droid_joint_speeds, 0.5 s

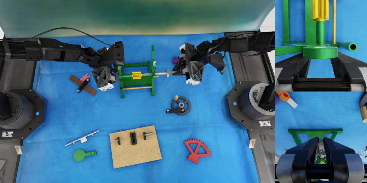R joints -33 -7 49 38 29 114, 133 -163 86, -2 49 -87, -100 -4 0, 8. L joints 22 3 33 -22 27 36, 121 70 92, 2 -50 -87, -100 -5 0, 30. Camera -207 3 771, 36 -1 -93, -3 -100 0

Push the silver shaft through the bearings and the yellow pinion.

[0.04, 0.04, -0.05, -0.03, -0.01, 0.07, 1.00, 0.00, 0.00, 0.00, 0.00, 0.00, 0.00, 0.65]
